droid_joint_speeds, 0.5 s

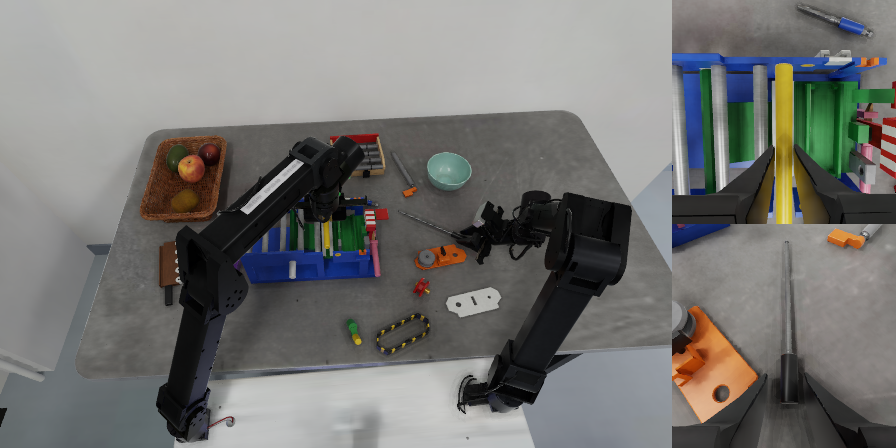R joints -24 110 59 -23 -47 -72, 376 -335 17, 40 57 -71, 82 -58 0, 27. L joints -43 125 125 -78 -9 -40, 367 14 161, 25 -1 -97, -3 -100 0, 13. Camera -134 23 865, 57 -4 -82, -8 -100 -1

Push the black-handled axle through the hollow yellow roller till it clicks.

[0.00, 0.00, 0.00, 0.00, 0.00, 0.00, 0.70, 0.00, 0.00, 0.00, 0.00, 0.00, 0.00, 1.00]
